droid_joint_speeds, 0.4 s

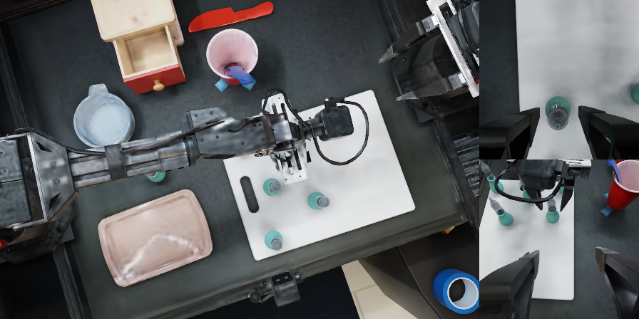R joints 6 -68 59 -2 49 2, -15 -263 220, -5 76 -65, 100 7 0, 61. L joints -5 32 -15 0 50 -1, -49 -107 81, -3 -37 -93, -100 8 1, 44. Camera -106 25 753, 8 -3 -100, -32 -95 0

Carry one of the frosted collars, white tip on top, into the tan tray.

[0.00, 0.00, 0.00, 0.00, 0.00, 0.00, 0.00, 0.00, 0.00, 0.00, 0.00, 0.00, 0.00, 0.83]
